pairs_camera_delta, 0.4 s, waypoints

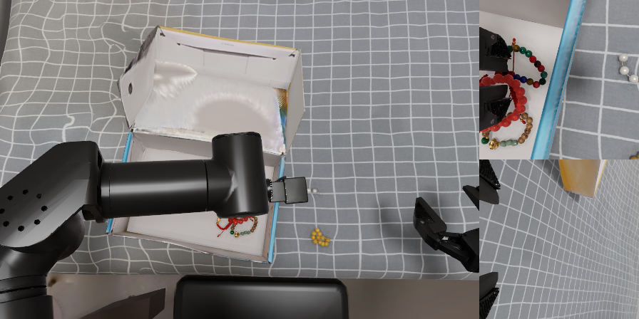R 387 58 651, -15 -65 74, 97 -25 -2, 82. L 4 89 820, 1 14 99, 8 99 -14, 18. Camera 856, -5 -20 -98

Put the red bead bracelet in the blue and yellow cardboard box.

L: position x=+0 y=+1 z=-4 rotation rx=+0.0 ry=-0.1 rz=+0.1 grip=-18
